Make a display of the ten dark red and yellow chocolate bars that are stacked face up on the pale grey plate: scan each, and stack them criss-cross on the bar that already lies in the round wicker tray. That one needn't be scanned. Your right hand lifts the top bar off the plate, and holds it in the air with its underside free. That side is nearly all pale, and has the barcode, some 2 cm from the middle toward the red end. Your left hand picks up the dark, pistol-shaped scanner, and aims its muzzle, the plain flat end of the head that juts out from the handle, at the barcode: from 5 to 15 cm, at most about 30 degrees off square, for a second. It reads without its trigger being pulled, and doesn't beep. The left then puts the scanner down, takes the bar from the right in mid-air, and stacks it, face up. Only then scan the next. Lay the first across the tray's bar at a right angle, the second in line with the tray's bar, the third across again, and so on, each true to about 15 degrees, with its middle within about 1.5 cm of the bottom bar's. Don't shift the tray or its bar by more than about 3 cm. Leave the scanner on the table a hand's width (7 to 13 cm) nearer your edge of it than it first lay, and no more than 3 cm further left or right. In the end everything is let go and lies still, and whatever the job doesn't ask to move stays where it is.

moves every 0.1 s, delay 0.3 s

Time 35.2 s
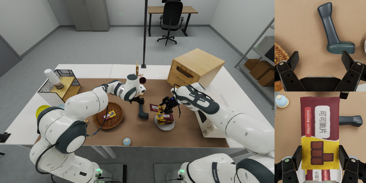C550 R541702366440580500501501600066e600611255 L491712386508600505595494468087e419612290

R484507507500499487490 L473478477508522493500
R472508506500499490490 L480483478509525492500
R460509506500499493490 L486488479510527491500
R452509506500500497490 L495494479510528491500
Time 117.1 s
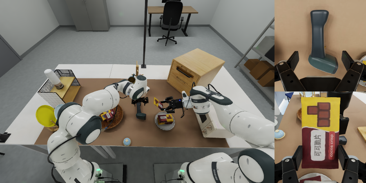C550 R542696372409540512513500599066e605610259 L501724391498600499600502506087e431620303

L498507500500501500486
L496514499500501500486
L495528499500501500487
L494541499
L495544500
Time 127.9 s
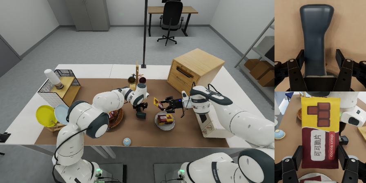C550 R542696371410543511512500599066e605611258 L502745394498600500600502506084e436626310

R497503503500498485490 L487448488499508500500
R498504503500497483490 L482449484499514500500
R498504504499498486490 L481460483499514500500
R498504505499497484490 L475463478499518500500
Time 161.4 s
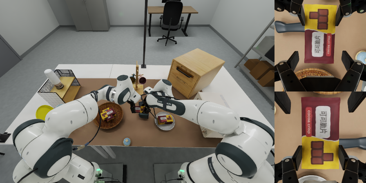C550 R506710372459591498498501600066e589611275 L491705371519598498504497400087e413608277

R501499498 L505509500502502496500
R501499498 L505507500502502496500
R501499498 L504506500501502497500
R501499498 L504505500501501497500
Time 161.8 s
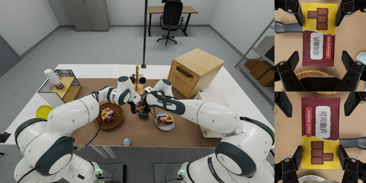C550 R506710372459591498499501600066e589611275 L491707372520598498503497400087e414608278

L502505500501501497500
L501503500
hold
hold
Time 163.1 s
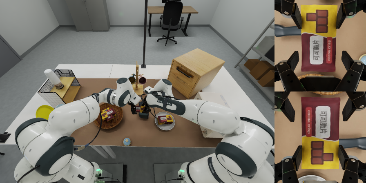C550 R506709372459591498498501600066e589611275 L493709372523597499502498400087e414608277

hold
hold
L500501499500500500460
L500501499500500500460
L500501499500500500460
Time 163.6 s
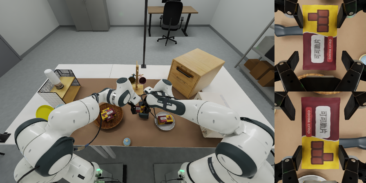C550 R506710372459591498498501600066e589611275 L492709372523597499502498400087e414608277

L500501499500500500460
L500501499500500501460
L500501499500500501460
L500501499500500501460
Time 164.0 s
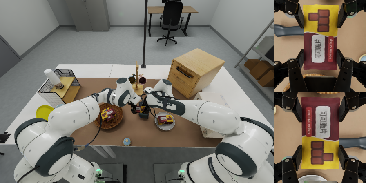C550 R507710371459591498498501600066e589611275 L492709372523597499502498400066e414608277

hold
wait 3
R500499501500500500521
R500499501500500500521
R500499501500500500521
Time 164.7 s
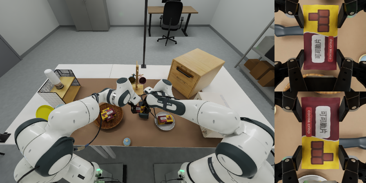C550 R507710371459591498498501600066e589611275 L492709372523597499502498400066e414608277

R500500501500500500515
L498498503
R499502500 L498497505
R499502500 L498497504
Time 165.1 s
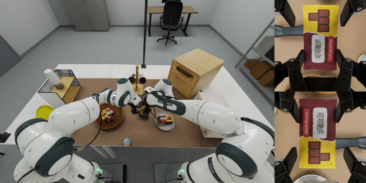C550 R507709372459591498499501600087e589611275 L493710370522597498501498400066e414608277

R499502500 L499497504
R499502500 L499497503
R499502500 L500497503
R499502500 L501498502
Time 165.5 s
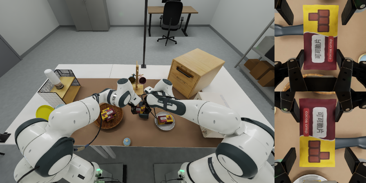C550 R507709372459591498499501600087e589610275 L492710371522598499502498400066e414608277

R499502500
R501497500 L494500500
R503493500 L487500499
R512490500 L473502500499504499490
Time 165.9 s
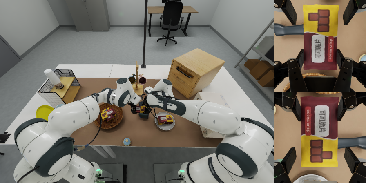C550 R507709372459591498499501600087e589610275 L492709372522597499502499400066e414608277

R521487500500499499500 L460503499499509499490
R523488499 L462504497499510499490
R531494498 L460506496499514498490
R539502495502497499500 L460509496498518497490
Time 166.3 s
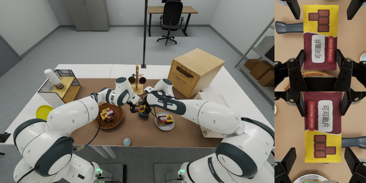C550 R508709372459591497499502600087e590610274 L487709374522598499501499400066e413608277

R538506494502496499500 L467509495498518497490
R543512492502496499500 L466510497498519496490
R544515491502496498500 L467510497498520496490
R542515490502496499500 L469510497498519496490
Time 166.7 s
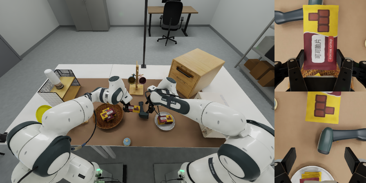C550 R517708372460592497499503600087e591610272 L474711376521598496488498401066e410608276

R544516490502496499500 L467511498498520496490
R546516490502496499500 L466512499497521495490
R543515490502496499500 L469512500497520496490
R544515490503496499500 L468514502497521496490
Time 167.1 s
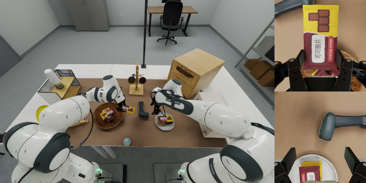C550 R529714371462592496496503600087e593610269 L462713377520597491470498405066e409608277

R545516490503496498500 L467514503498522496490
R542515491503496498500 L469513504498521497490
R544516492503496499500 L466513506498521497490
R545517492503496499500 L464513507498522497490
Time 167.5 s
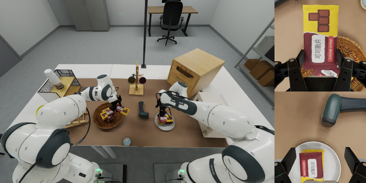C550 R540719369463593495495504600087e594610268 L453715378521597486455497411066e408608278

R542516493503496499500 L467512507498521498490
R541517494504496499500 L464513508498522498490
R540518494504496499500 L462513508498524498490
R534515495504497499500 L467512508497521498490
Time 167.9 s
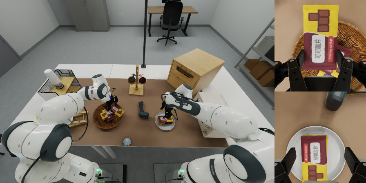C550 R552725367465594493492504600087e596610267 L441718380520596482440497420066e407608282

R527516496504497499500 L470513507497519497490
R520515498504498499500 L475514507498517498490
R515515499504498499500 L478514506498516498490
R512514500504498499500 L483512505498514498490
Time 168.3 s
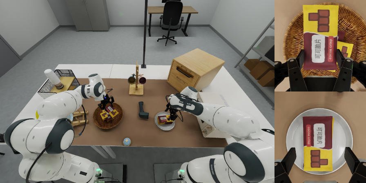C550 R562730365466594492490505599087e597610267 L431721382517596478427497432066e407609286

R510514501504498500500 L489513503498511498490
R508513502503498500500 L493513502498508498490
R506512502503498500500 L496514502498507498490
R504511503503499500500 L497514502499506499490
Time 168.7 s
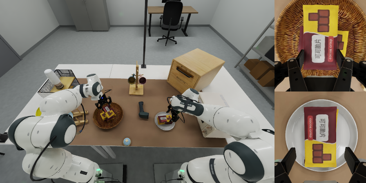C550 R564733364467594493490504599087e597610267 L425724383515596476420497441066e407610290

R503511503503499501500 L497513503499506499490
R503511503503499501500 L497514503500505499490
R502511503503499501500 L497513504500505498490
R502508503503499501500 L497511505501504498490
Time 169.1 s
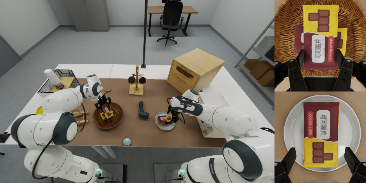C550 R565736364468594493490504599087e597610269 L424727383514595474418496443066e407611292

R501506503503499501500 L498509506501504499490
R500504503504499502500 L499507506502503499490
R500502503504499502500 L500506506502504499490
R500502503504499502500 L500506505502504499490
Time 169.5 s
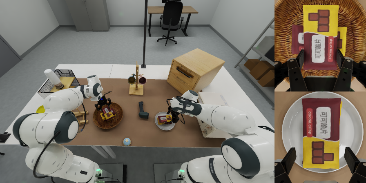C550 R566738364468595492489505599087e596610270 L423729383514595472417496444066e407611293

R500502502503500502500 L500506505501504499490
R500502501 L500505504501503499490
L501504503
L501502502
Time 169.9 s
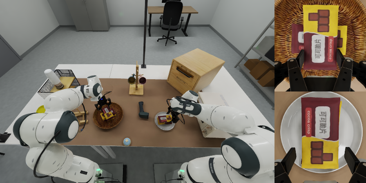C550 R566738365468594494489503599087e596610271 L423730383514595473416497445066e408611294

hold
hold
hold
hold
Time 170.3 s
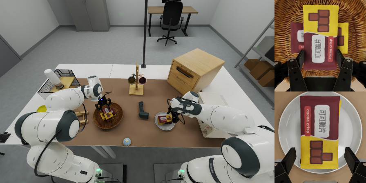C550 R566739365467594495489501599087e597610271 L423731384514595473415497447066e408611295

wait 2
L501501499
L501502499
L502503499
L502505499
L502504500
L501504500
R500499499500500500460 L501503500500499499522
R500500499500500500460 L501502500500499499522
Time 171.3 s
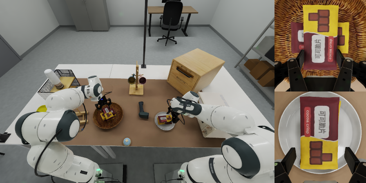C550 R566738365467594495489501599087e597610270 L423731384514595473415497447066e408612295

R500500499500500500460 L501502500500499499522
R500500499500500500460 L502501500500499499515
R500500499500500500460 L502501500
R500500499500500500460 L502501500
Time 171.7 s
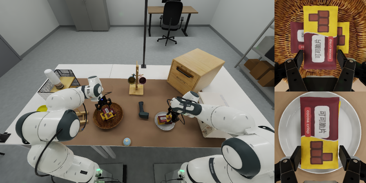C550 R566738365467594495489501599066e597610270 L423732384514595473415497447085e408612295

R500500500500500500460 L501501499
hold
hold
hold
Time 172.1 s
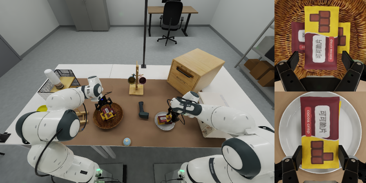C550 R566738365467594495489501599066e597610270 L423732384514595473416498446087e408612295

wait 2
R500496500 L499491502
R500492500 L498481505
R499488500 L502475507500494501500
R499484500 L506470507499490502500
R499482499 L515475502498482503500
R499481499498500501490 L523481499497477504500
R498480499498501502490 L528488497496474504500
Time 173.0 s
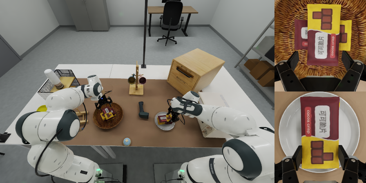C550 R566736365466594497489500599066e597610268 L424729387515596475417499444087e408612295

R498479501498502503490 L530491497496472505500
R497479502498502504490 L531494498497471505500
R494478502498503506490 L531494500498471506500
R492479503497503507490 L531495500499471506500
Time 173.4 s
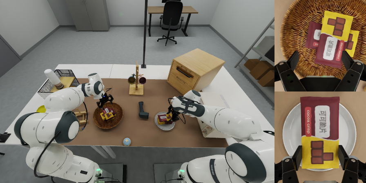C550 R565732365465593497488499599066e598610265 L430725388518596477432495427087e408611293

R491480503497503508490 L531495499499470506500
R490480504498502509490 L530496498499470505500
R490481504498502510490 L530496497499470505500
R489482504499501511490 L529496497499470505500
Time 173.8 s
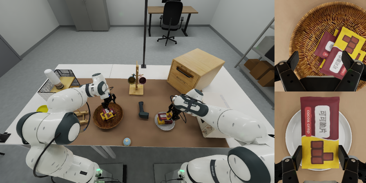C550 R563727365459591498492499600066e598610262 L439725389519596481455491411087e410611293

R489482504499501511490 L529496497499470505500
R489482504499501511490 L529495496499470505500
R489482504499501510490 L530495496499470505500
R489481505499501510490 L529496496499470505500
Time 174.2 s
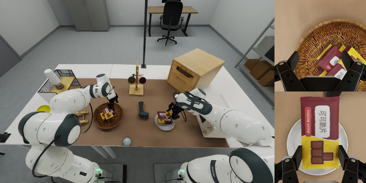C550 R561723366450587499496499600066e599610261 L448725390519597485481489402087e411611292

R489481505499501510490 L529496497499471505500
R490481505500500511490 L528496497499471505500
R490481504500500511490 L527497498499471506500
R490482504500500511490 L526498499499471506500
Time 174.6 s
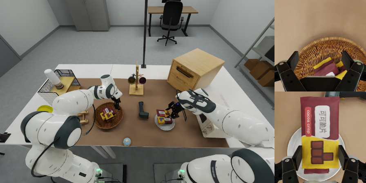C550 R558719367442582501499498600066e600610260 L457725390519598490510488401087e413611292

R490482504500501511490 L526498500499471507500
R489481505500501511490 L526499502499471507500
R489481505500501511490 L527500504499471507500
R490481504500500510490 L527500506499471507500
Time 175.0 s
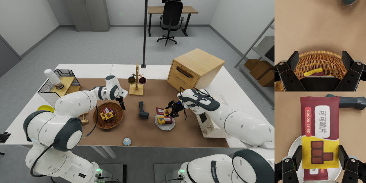C550 R555715367434575503502498600066e601610259 L466724389518598494537487408087e414611291

R490481504500500510490 L528500507498471507500
R490481504500500510490 L529500508499471507500
R490481505500501511490 L529500509499471507500
R490482505500501511490 L530500509499471507500
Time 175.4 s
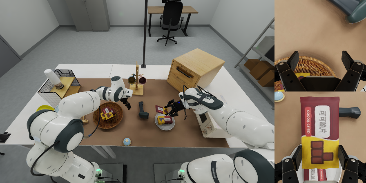C550 R552711368428569505505498600066e602610259 L474724389515599497562488422087e416612292

R490482505500501511490 L530500509499471507500
R490482504500500511490 L529500509499471507500
R490482504500500511490 L529500508499471507500
R490482504500501510490 L529499507498471508500
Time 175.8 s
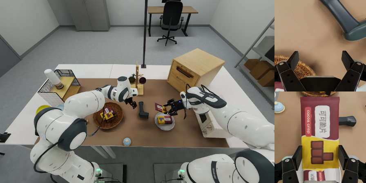C550 R549706369421561508509499600066e603610259 L482724389511599499582490443087e420613295

R491482504501501510490 L528499506498471508500
R493486503501500507490 L519498505498479507500
R494487502501500507490 L517498506498481507500
R494488502500499507490 L514498506498482507500
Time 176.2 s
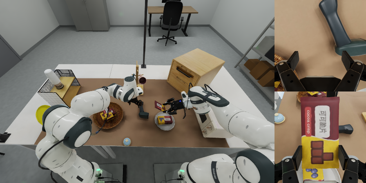C550 R547702370416553510512500599066e603610259 L491725390507600500594493468087e423615298

R494489501500499507490 L514497506499482507500
R496491501501499506490 L510497505499487506500
R496493501501499505490 L509497504499488506500
R496493501501499505490 L507497504499489506500
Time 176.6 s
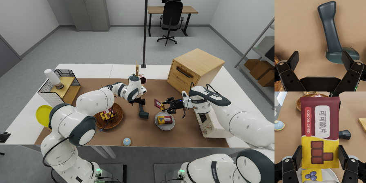C550 R545699371413547511513500599066e604610258 L497725391504600500599496486087e427617301

R496494500500499504490 L506497504499488506500
R496494500500499504490 L507497504500488506500
R496494500500499504490 L507497504500488506500
R497494500500499505490 L506497504500490506500
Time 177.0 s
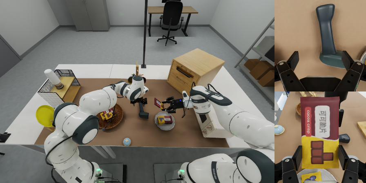C550 R544697372411544512514500599066e604610258 L500725391503600499600497494087e429619303

R498496500501499504490 L503497504500493506500
R499498499501499503490 L499497504500495505500
L497497504500496505500
R499499499 L496496504500497505500
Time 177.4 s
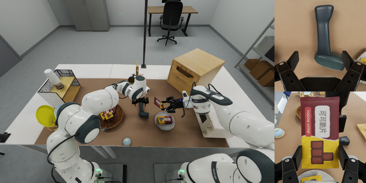C550 R543696372410542513515501599066e604610259 L503725391502600499600498503087e430620304

R499498499 L496496503500497505500
L498496502501498504500
L500498501
hold
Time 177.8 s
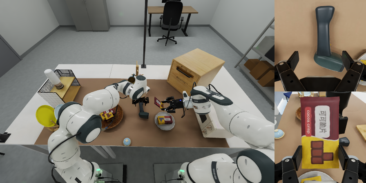C550 R543696372410541513514500599066e604610259 L502725392499600499600501505087e431621304

hold
hold
hold
hold
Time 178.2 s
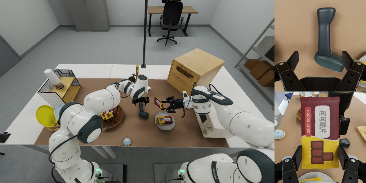C550 R543695371409540513514500599066e604610259 L503724392497600500600503506087e432621305

hold
hold
hold
hold
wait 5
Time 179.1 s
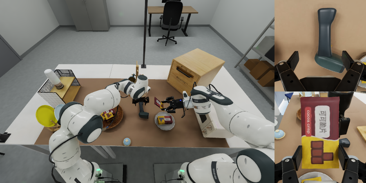C550 R543696372409540513514500599066e604610259 L502724392497600499600503507087e432621305

hold
R502500500
R504500500
R507500500
R510500500
R511500500
R509501499
R506502498
